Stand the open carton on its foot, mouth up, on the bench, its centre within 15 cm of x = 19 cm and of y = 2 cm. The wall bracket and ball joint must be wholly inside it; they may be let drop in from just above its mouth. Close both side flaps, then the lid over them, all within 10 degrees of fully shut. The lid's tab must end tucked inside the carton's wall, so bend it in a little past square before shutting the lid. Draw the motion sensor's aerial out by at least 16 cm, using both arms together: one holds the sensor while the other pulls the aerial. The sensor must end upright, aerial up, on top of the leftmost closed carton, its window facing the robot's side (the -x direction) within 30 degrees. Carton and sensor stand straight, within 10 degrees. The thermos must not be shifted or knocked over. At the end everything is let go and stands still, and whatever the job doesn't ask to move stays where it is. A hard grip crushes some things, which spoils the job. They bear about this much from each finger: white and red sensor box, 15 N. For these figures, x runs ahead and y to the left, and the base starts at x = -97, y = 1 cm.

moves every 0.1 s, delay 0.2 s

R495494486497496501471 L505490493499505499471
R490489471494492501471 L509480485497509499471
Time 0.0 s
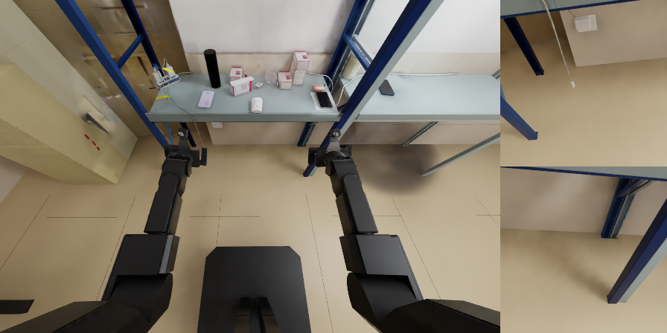C559 R574630349510552585599485498099e579608229 L440631349492554584599516500099e432607231

R487474452494488501483 L510460475498515499482
R485469439492485501500 L514453466497519499500
R483462435492483501500 L514447463498520500500
R483459437492484501500 L517445465499521499500
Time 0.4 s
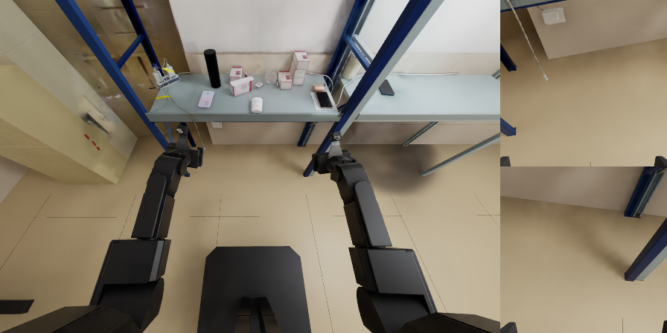C559 R568626332495564576598490515069e584606220 L446621340510561579597511479068e425605228

R484458439493484501500 L514445466499520500500
R481460437493483502500 L513447465498520500500
R486469447494486500500 L515447465498520500500
R489474459496489500500 L515446468499520500500
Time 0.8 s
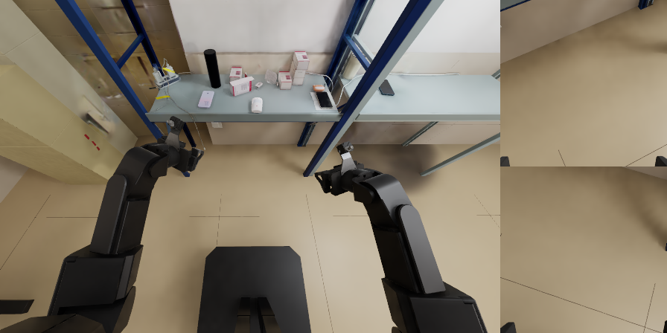C559 R560613307475575562592498539069e594601207 L455603326536565567587503450068e413600226

R493484479498494501500 L512450477501517500500
R499492491 L509458484502513501500e464473518
R500499497e508495498 L505477491502507501500e473479511
R499499497e508495498 L500491496503504504500
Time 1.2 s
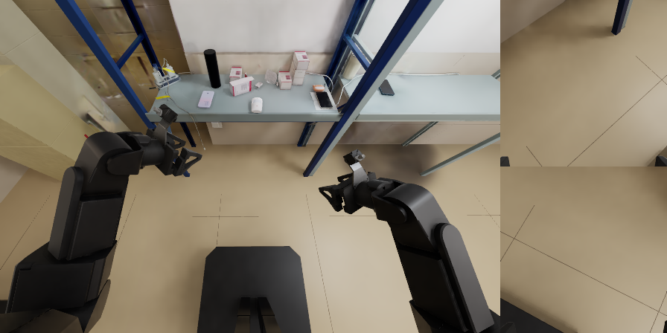C559 R557607298470577557588500547069e600597201 L461586315553567553573496432068e404594229

R499499496 L502496500
R496499496 L502497500
R498500496 L502497500
R499501498 L502497500
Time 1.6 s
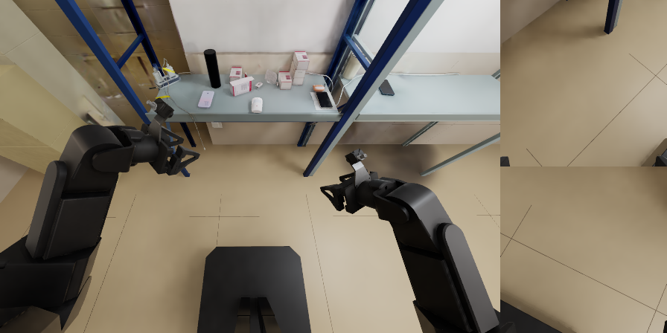C559 R558606298471577557589500546069e601596201 L460585314552568552571499430068e398590230

L502497500
L502497500
L501498500
hold
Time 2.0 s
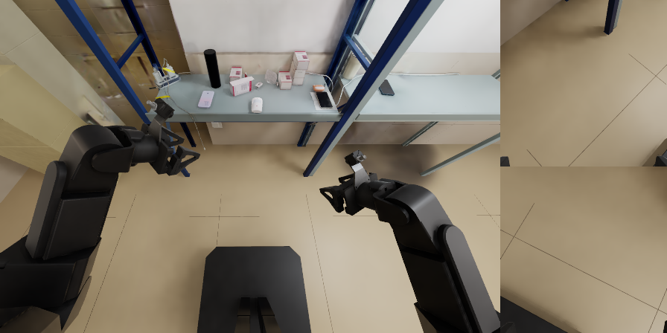C559 R558607297470577556588500547069e601596201 L461584314552568552571500430068e398590230

hold
B505501501
B510501501
B515502500
B519502500
B520503500
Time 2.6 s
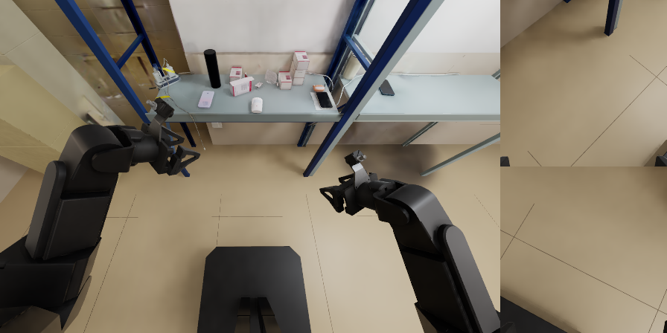C559 R555606301470577556588500547069e598595205 L458583318552567552571500429068e395590235

B521503500
B520503500
B520503500
B520503500
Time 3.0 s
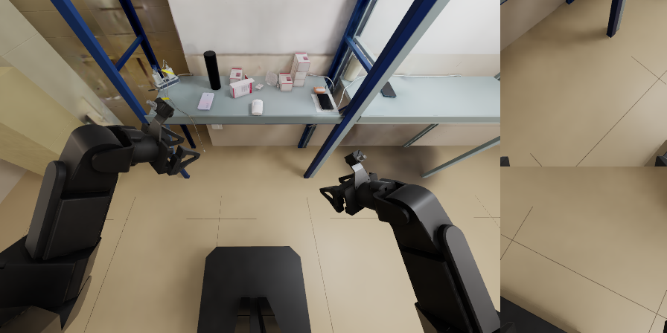C559 R558608302470577556588500547069e602597206 L462586319552567552571500429068e399592236

B520503500
B520503500
B521503500
B520504500
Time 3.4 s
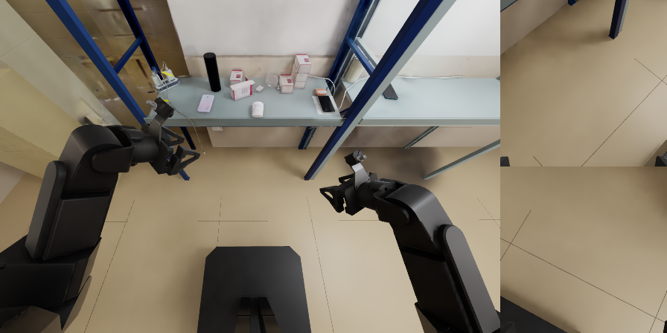C559 R554605302470577556588500548069e598594207 L457582318552567553571500430068e395588235

B521504500
B520504500
B520503500
B520503500
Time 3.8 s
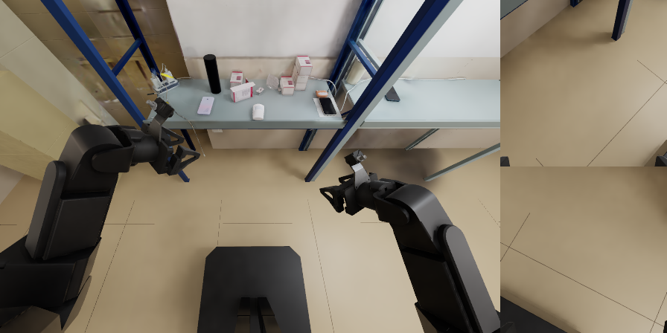C559 R559610298470577556588500547069e602599202 L462587314552567552571500429068e399593231

B520503500
B520503500
B520503500
B520503500
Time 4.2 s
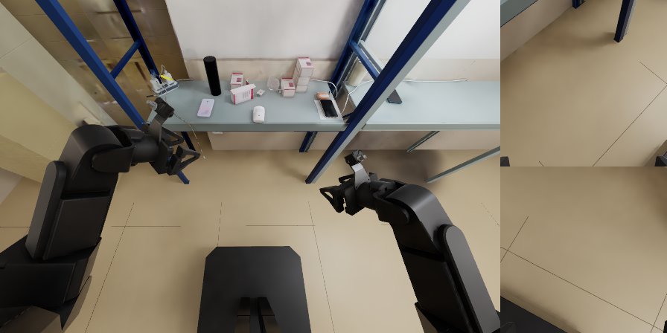C561 R557608297471577556589500546069e600597201 L460585315553567552570500429068e397591232

B520503500
B521503500
B521503500
B521504500
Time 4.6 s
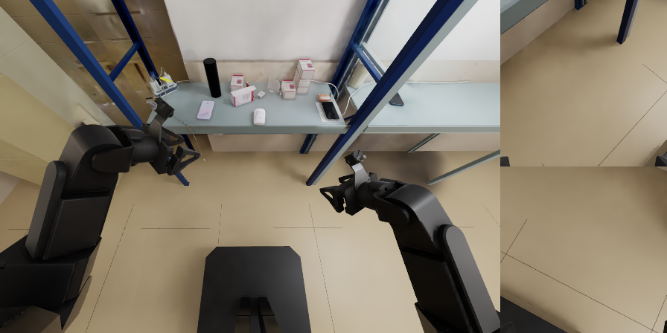C559 R558608294470577556588500547069e601597198 L461585311552567552571500429068e398591228

B521504500
B520504500
B520503500
B520503500
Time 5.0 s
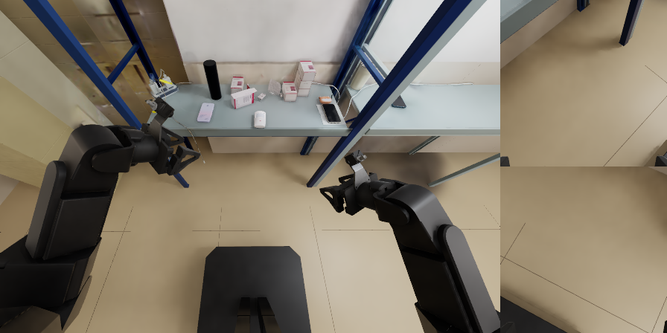C560 R562610294470577556588500547069e605599198 L465587311552567552571500429068e402593228

B520503500
B520503500
B520503500
B520503500
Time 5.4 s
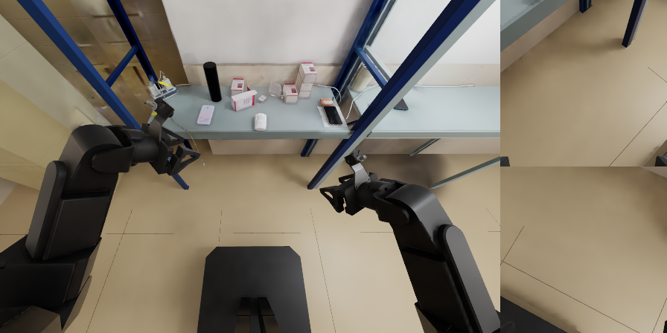C559 R558604301470577556588500548069e603593206 L461581317552567553572500430068e400587233

B520503500
B520503500
B520503500
B521503500
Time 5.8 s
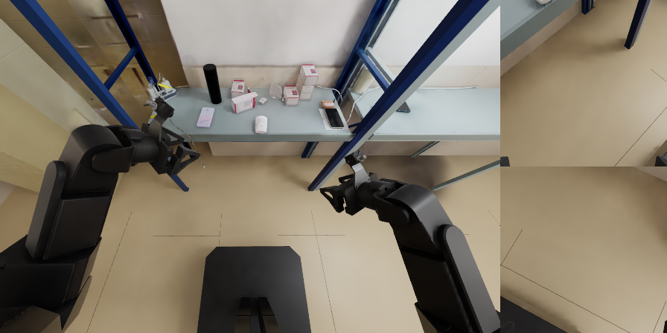C559 R558607298471577556589500546069e601595201 L462584315553567552570500429068e399590233

B521504500
B521504500
B520504500
B520503500
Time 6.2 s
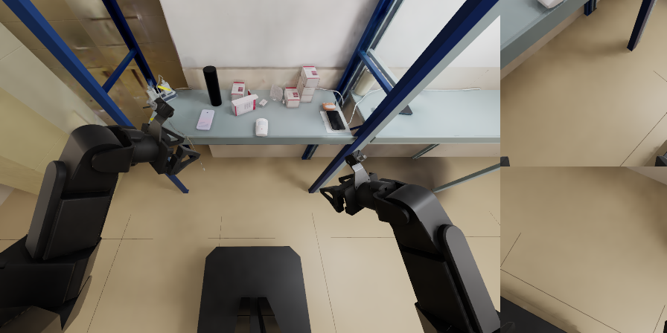C559 R558608299470577556588500547069e601597203 L461585316552567552571500429068e399591233

B520503500
B520503500
B520503500
B520503500
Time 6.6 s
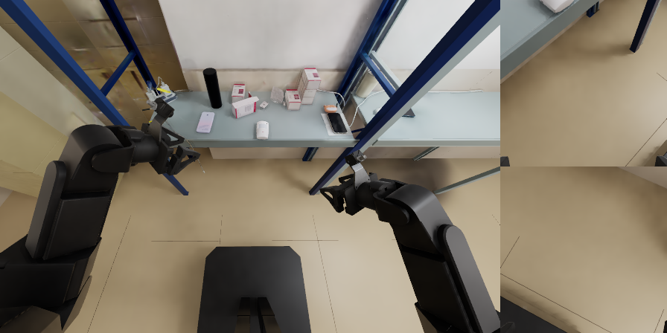C559 R558606299470577556588500547069e602595203 L462584316552567553571500429068e399590233

B520503500
B520503500
B520503500
B520503500
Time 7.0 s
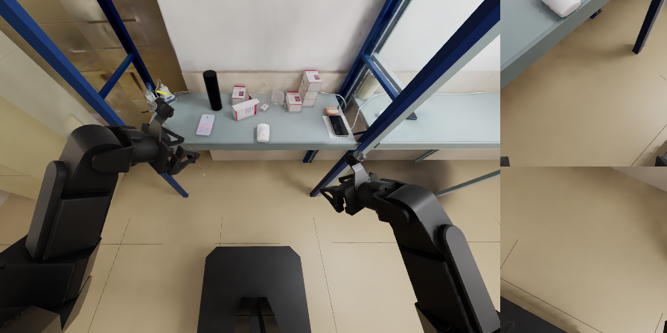C560 R558607297470577556588500547069e602595201 L462584314552567552571500429068e399590231

B521504500
B521504500
B521504500
B520503500
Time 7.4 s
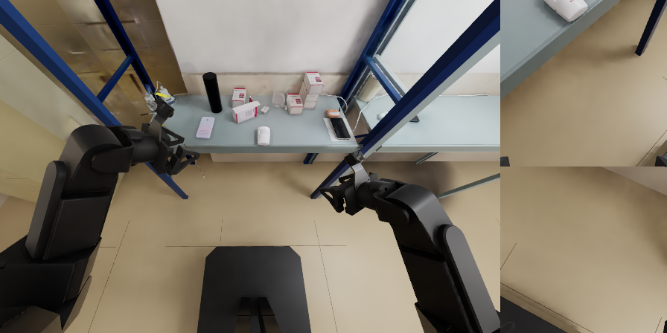C559 R558606299470577556588500547069e602595203 L462583316552567553571500430068e399590232

B520503500
B520503500
B520503500
B520503500
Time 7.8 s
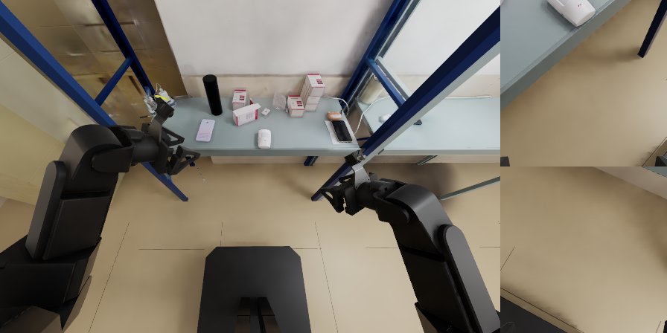C560 R559610297469577556588500548069e604599202 L462587313552567553572500430068e401594229

B520503500
B520503500
B520503500
B520504500
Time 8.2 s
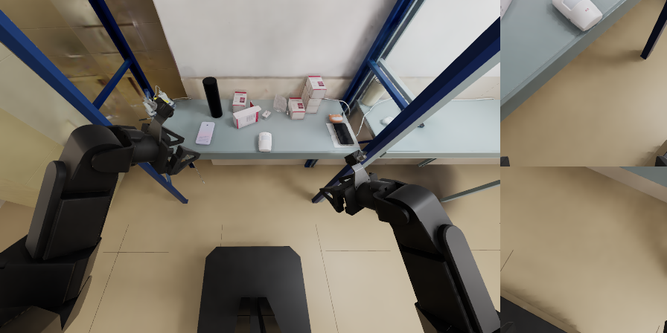C559 R559605296471577556589500546069e602594199 L462582313553567552570500429068e399589230

B521504500
B521504500
B521503500
B520503500
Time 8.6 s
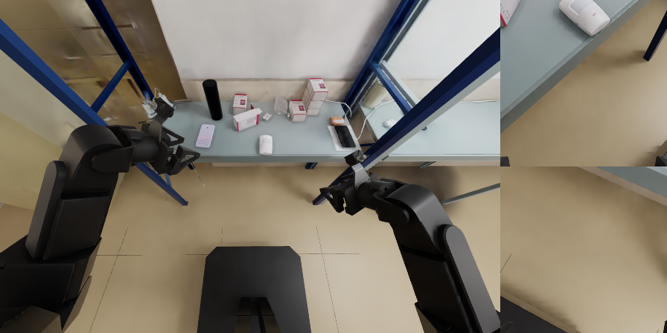C560 R558607297470577556588500547069e601595201 L461584314552567552571500429068e398590231

B520503500
B520503500
B520503500
B520503500
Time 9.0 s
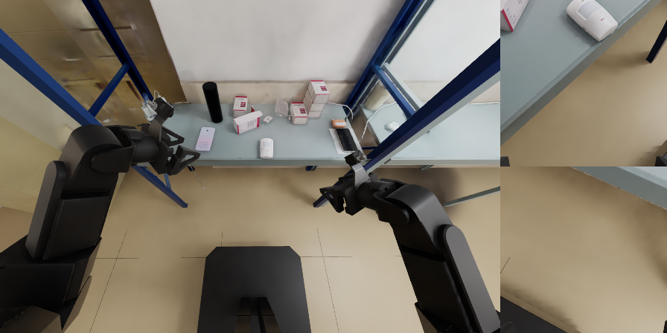C560 R559606297470577556588500547069e602595201 L462583314552567553571500429068e400589231

B520503500
B520503500
B520503500
B520503500
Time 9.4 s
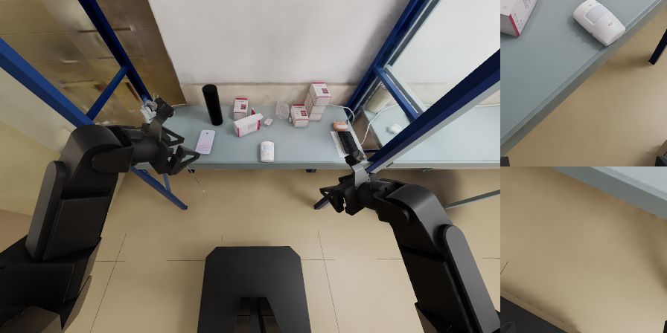C559 R557606299470577556588500547069e601595203 L461583315552567553571500429068e398589232

B520503500
B520504500
B520504500
B520504500
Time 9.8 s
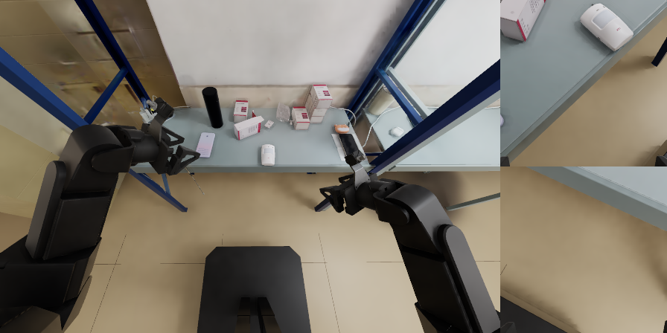C559 R558607299470577556588500547069e601596204 L461584316552567552571500429068e398591233

B521503500
B521503500
B521503500
B520503500
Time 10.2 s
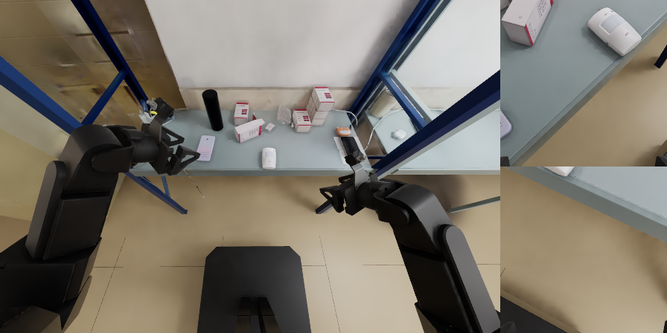C560 R554607296470577556588500547069e598596200 L458584312552567553571500429069e395590229

B520503500
B520503500
B520503500
B520503500
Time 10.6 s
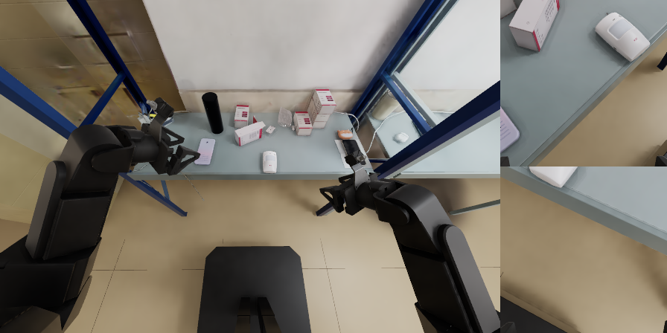C559 R555608302470577556588500547069e599597206 L459586318552567552571500429069e396592236

B520503500
B520504500
B520504500
B520504500
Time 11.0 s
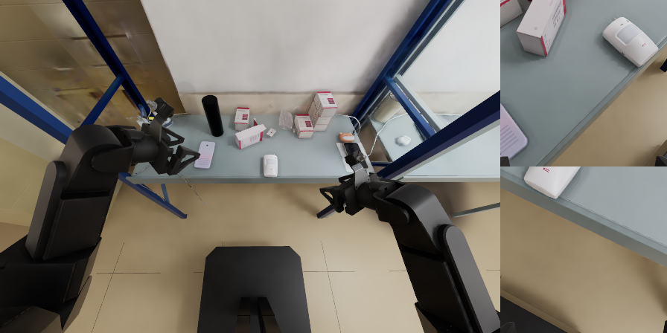C559 R558607297470577556589500546069e601596201 L461584314552567552570500429069e398591232

B521503500
B521503500
B521503500
B520503500
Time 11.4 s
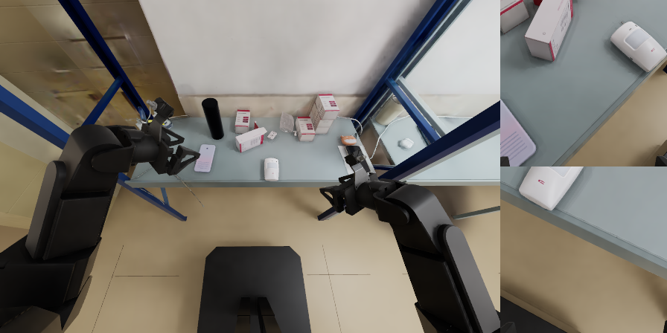C559 R556605302470577556588500547069e600594206 L460583319552567553571500429069e397589236

B520503500
B520503500
B520503500
B520503500
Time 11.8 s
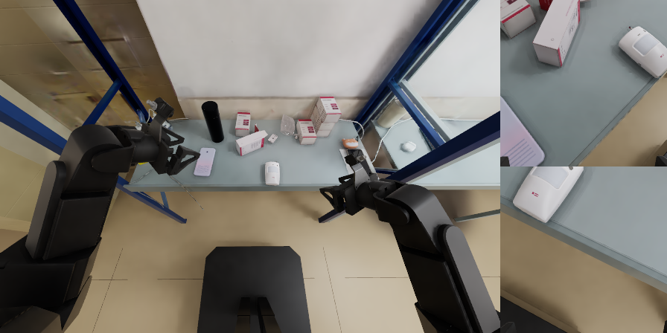C559 R559605303469577556588500548069e604594208 L462582319551567553572500430069e401588235

B520503500
B520503500
B520504500
B520504500
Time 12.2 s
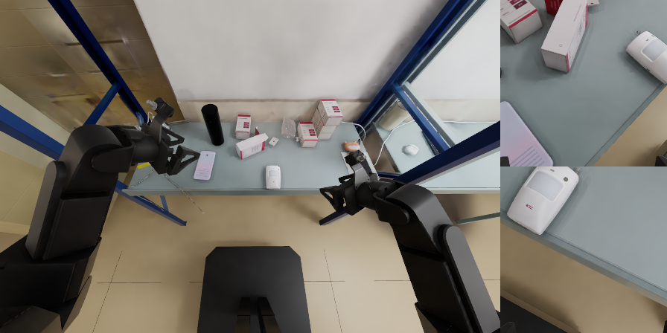C559 R558607300470577556588500548069e603596205 L462585316552567553571500430069e400591233

B520504500
B521503500
B521503500
B521503500
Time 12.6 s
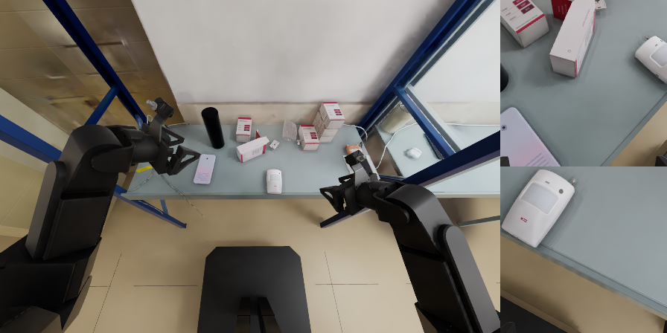C559 R556606299470577556588500547069e600595204 L460583316552567553571500430069e397589233

B520503500
B520503500
B520503500
B520503500
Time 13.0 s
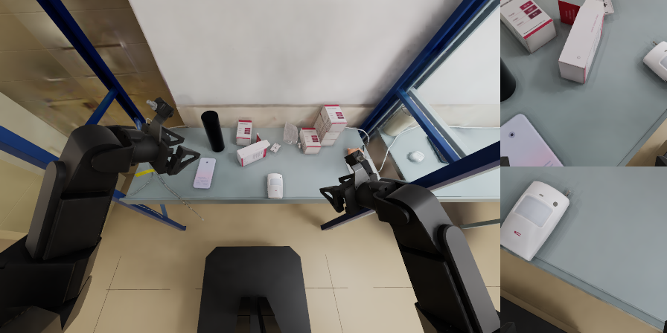C559 R558605299470577556588500548069e603594203 L461582314552567553571500430069e399588231

B520503500
B520503500
B520504500
B520504500
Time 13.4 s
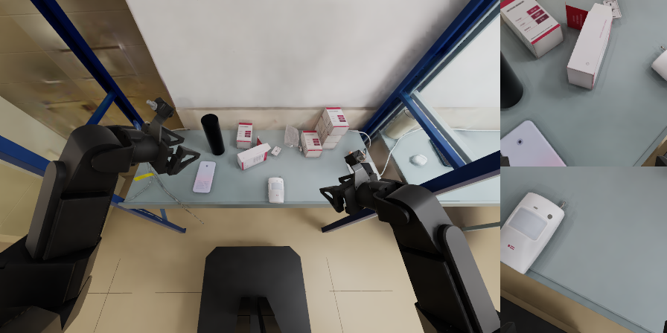C560 R560606297471577557589500546069e602595201 L463584315553567552570500429069e400590232

B520504500
B521503500
B521503500
B521503500
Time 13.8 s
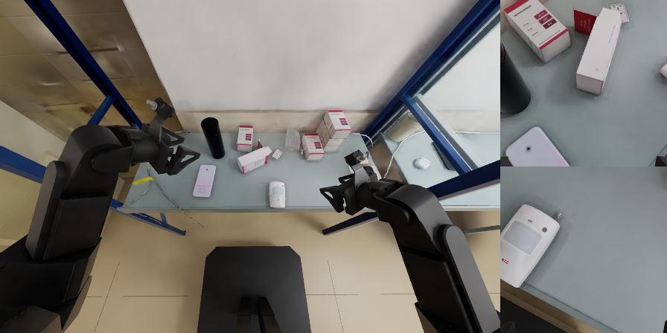C559 R556603300471577556589500546069e599592204 L459580317553567552570500429069e396587235

B521503500
B520503500
B520503500
B520503500
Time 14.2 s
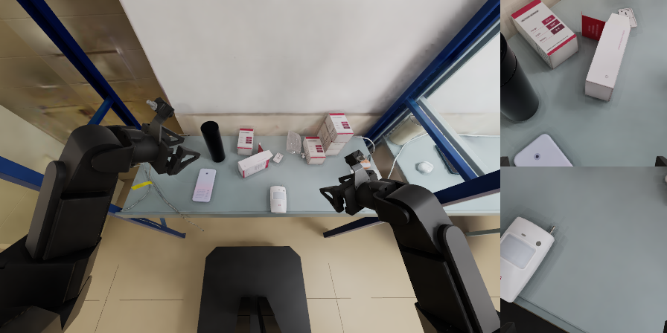C559 R558605299470577556588500548069e603594204 L462582315552567553571500430069e400588232

B520503500
B520503500
B520503500
B520504500
